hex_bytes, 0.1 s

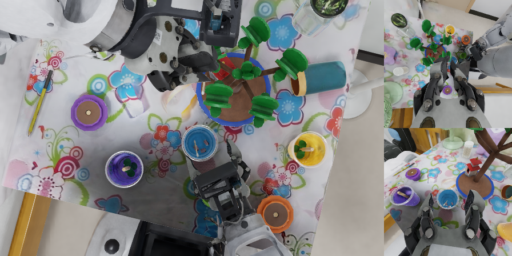R 43 715 2, -37 36 86, 92 1 40, 79. L 20 487 102, 65 73 -22, -12 -18 -98, 1. Camera 849, 2 100 6, 100 -2 0

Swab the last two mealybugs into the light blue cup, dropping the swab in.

84280C74E8608717E57387DD80F7FB7AC848797FFF
